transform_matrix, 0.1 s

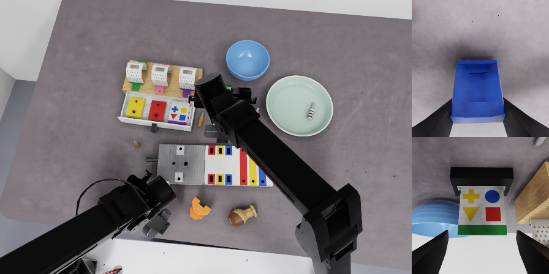R 502 -8 93, 71 3 -71, -4 100 0, 68. L 193 223 60, 24 41 -88, -87 50 0, 44. Camera 144 5 763, 31 3 -95, 9 -100 0
right matrix: -0.707 -0.041 0.706 0.502 -0.032 0.999 0.027 -0.008 -0.706 -0.003 -0.708 0.093; gripper: 0.068
left matrix: -0.438 -0.867 0.239 0.193 -0.764 0.498 0.410 0.223 -0.474 -0.003 -0.880 0.060; gripper: 0.044

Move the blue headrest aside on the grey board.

right matrix: -0.707 -0.042 0.705 0.502 -0.032 0.999 0.027 -0.008 -0.706 -0.004 -0.708 0.093
left matrix: -0.429 -0.868 0.248 0.196 -0.760 0.496 0.420 0.225 -0.488 -0.009 -0.873 0.054; gripper: 0.000
